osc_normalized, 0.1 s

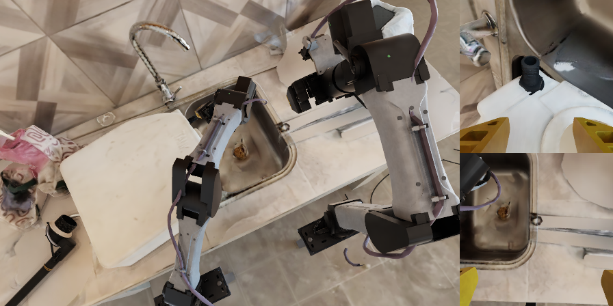R 277 -270 316, 47 2 -88, 0 -100 -2, 94. L 457 -13 94, 54 52 -66, -70 -17 -70, 45. Camera 5 -7 845, 38 -4 -92, -40 -91 -13

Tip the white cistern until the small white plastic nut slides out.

[0.000, 0.000, 0.000, 0.000, 0.000, 0.000, -1.00, 0.021, 0.007, -0.028, 0.003, 0.002, -0.007, 0.02]
